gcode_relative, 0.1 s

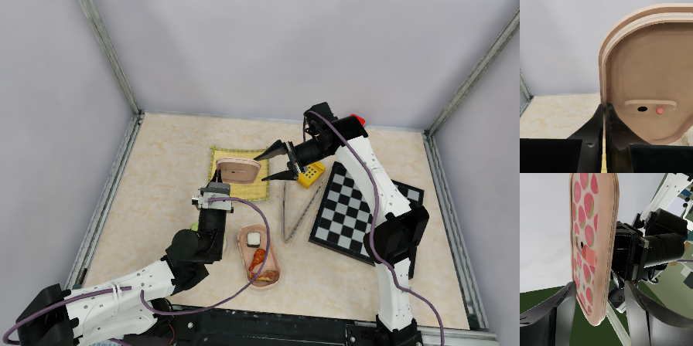R 318 55 321, -32 88 -34, -82 -44 -37, 45. L 291 158 326, 96 1 27, 4 -99 -12, 2. Camera -81 45 943, 53 2 -85, 8 -100 2

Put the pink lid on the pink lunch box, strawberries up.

T1 G91 G1 X-0.3 Y2.5 Z-1.2 A0.1 B-0.2 C-0.2 S45.1
T2 G91 G1 X0.0 Y0.0 Z0.0 A0.0 B0.0 C0.0 S0.0
